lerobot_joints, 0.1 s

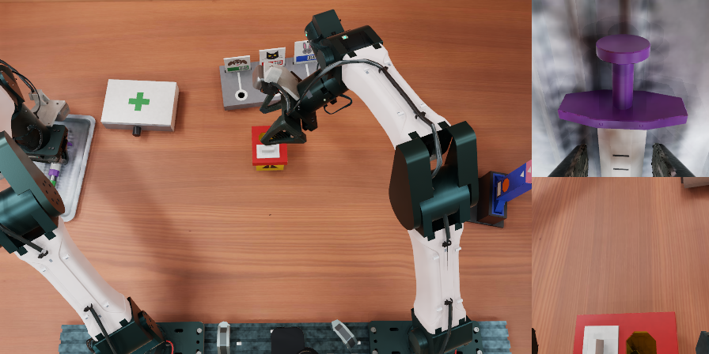R joints 20 132 113 -67 -51 -61, 385 31 123, -23 74 -63, 95 2 -32, 82. L joints 30 133 104 -66 -2 36, 361 468 17, -9 -2 -100, -10 -99 3, 35. Camera 22 29 897, 32 1 -95, -1 -100 -1
{"right_j1.pos": 20.4, "right_j2.pos": 132.5, "right_j3.pos": 113.0, "right_j4.pos": -67.5, "right_j5.pos": -50.9, "right_j6.pos": -61.1, "right_grip.pos": 86, "left_j1.pos": 29.7, "left_j2.pos": 132.9, "left_j3.pos": 103.9, "left_j4.pos": -66.0, "left_j5.pos": -2.2, "left_j6.pos": 36.0, "left_grip.pos": 37}

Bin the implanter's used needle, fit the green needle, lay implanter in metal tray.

{"right_j1.pos": 21.7, "right_j2.pos": 134.3, "right_j3.pos": 117.5, "right_j4.pos": -72.2, "right_j5.pos": -44.3, "right_j6.pos": -62.7, "right_grip.pos": 86, "left_j1.pos": 29.5, "left_j2.pos": 130.1, "left_j3.pos": 110.4, "left_j4.pos": -72.5, "left_j5.pos": -3.1, "left_j6.pos": 35.8, "left_grip.pos": 38}
